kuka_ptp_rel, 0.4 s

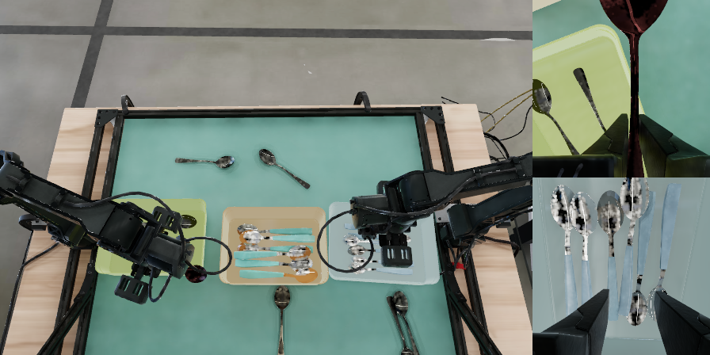R joints 4 72 50 -68 0 8, -15 -273 103, 1 0 -100, 100 -5 1, 29. L joints -22 85 72 -76 0 -3, -93 230 157, 0 -1 -100, -95 33 -1, 7. Camera -290 -16 1016, 42 2 -91, 0 -100 -2

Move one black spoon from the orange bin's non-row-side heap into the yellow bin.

R: GRIP(30.6)
L: PTP_REL {A1 0.76, A2 -15.31, A3 -15.44, A4 0.50, A5 -0.25, A6 -12.99}
L: GRIP(0.0)
